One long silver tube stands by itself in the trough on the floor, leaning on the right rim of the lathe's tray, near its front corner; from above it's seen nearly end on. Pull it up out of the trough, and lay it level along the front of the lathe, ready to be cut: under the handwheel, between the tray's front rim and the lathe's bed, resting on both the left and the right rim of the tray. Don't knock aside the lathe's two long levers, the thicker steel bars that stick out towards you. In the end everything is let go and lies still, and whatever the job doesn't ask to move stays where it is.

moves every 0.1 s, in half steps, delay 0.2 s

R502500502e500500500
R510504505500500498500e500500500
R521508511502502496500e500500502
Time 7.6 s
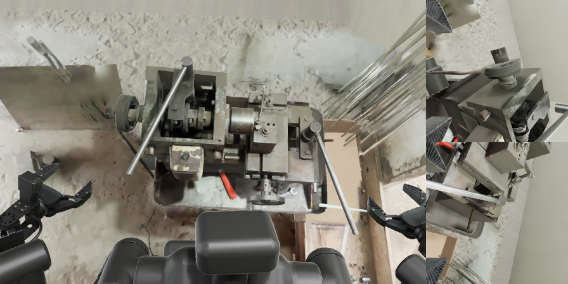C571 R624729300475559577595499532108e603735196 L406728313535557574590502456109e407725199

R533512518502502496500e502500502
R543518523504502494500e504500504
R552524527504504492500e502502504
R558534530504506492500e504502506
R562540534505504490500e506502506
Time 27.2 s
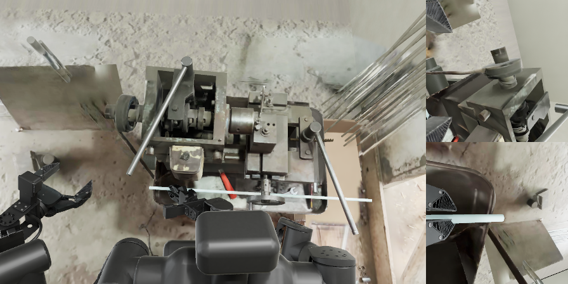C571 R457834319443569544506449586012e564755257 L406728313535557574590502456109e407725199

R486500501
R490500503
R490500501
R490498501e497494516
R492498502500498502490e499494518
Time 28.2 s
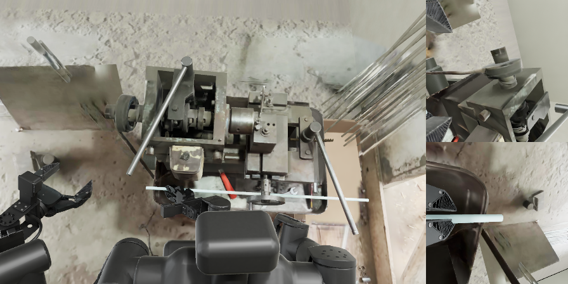C571 R453835319440568542505451587012e562754259 L406728313535557574590502456109e407725199

R492500504
R490500503
R492500502e497494514
R496500500e499494514
hold
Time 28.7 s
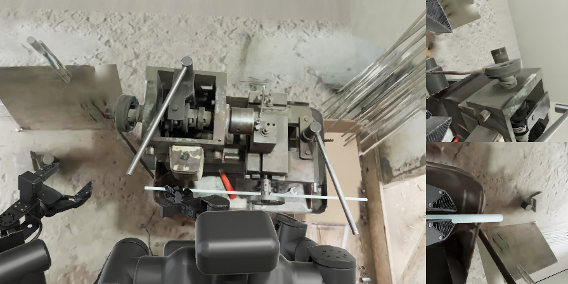C571 R452836319440568542506452587012e561753260 L406728313535557574590502456109e407725199

hold
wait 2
R500500502500500500525
R500500502500500500525
R500500500500500500521
R500500500500500500509
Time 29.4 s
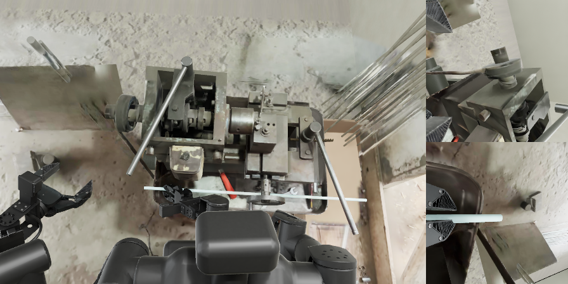C571 R452835319439568542505451587028e560753262 L406728313535557574590502456109e407725199

hold
hold
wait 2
R515484489500500500509
R529466480500500500509
R548448463498498502521
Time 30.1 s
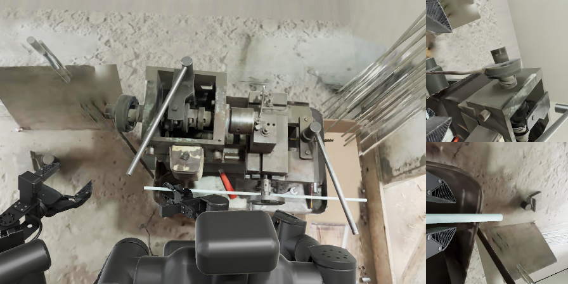C571 R453834319440568542505451587038e564753261 L406728313535557574590502456109e407725199

R557436453498498502517
R565434446500500500528
R566436438500500502520
R539464454498498502514
R513492481498498500505
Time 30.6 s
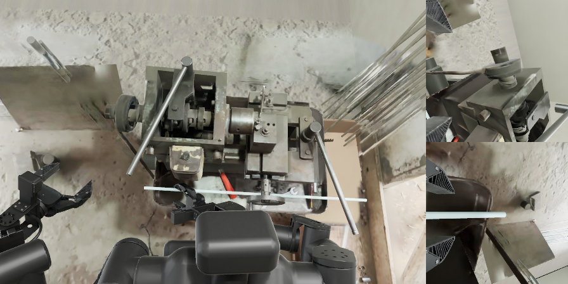C571 R467819309439567542506451587071e580753258 L406728313535557574590502456109e407725199

R498498496
hold
hold
hold
hold
